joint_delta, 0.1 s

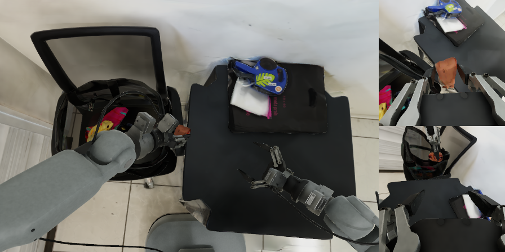R joints -139 3 91 134 49 -14 -16, 401 -117 183, 55 65 -53, 84 -42 35, 100. L joints 107 49 -56 -112 -125 16 8, 484 85 147, 29 -53 -80, -63 -73 25, 49. Camera 345 87 894, 21 -3 -98, 1 -100 3

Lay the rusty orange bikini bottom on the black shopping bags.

R495473494495506500524500 L512513485487473482471497
